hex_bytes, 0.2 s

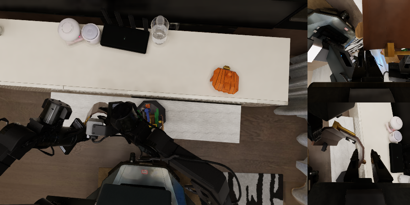R -176 635 -3, -75 58 32, 18 -29 94, 23. L -226 658 -87, 40 91 -14, 60 -14 79, 4. Camera 870, -1 100 5, 100 1 0

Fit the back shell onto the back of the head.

8057FC83D800800800C3F800800800800800800FFF
